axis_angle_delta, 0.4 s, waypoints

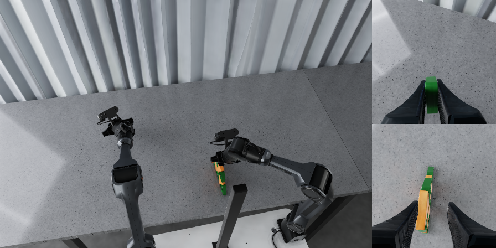R 262 -77 136, 37 3 -93, 3 -100 -2, 40. L 581 352 65, 71 28 -65, 37 -93 1, 13. Camera -319 202 1206, 59 -12 -80, -21 -98 0

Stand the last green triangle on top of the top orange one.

right position: 1.3 -6.0 1.5; rotation: 0.21 -0.58 0.79 20.7; gripper: 4.0
left position: -10.2 -13.4 4.0; rotation: -0.07 0.13 -0.99 8.1; gripper: 0.0
